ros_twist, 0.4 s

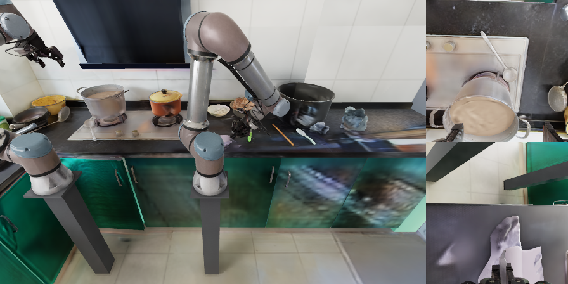R 330 -473 51, 3 64 -77, 4 77 64, 9. L 370 412 431, 48 0 -88, -1 100 -1, 88. Camera -656 -371 676, 83 1 -56, 1 -100 0

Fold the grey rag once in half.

right_twist: {linear: {x: -0.001, y: 0.001, z: -0.001}, angular: {x: 0.02, y: 0.01, z: 0.00}}
right_gripper: {position: 0.033}
left_twist: {linear: {x: 0.000, y: 0.000, z: 0.000}, angular: {x: 0.00, y: 0.00, z: 0.00}}
left_gripper: {position: 0.088}
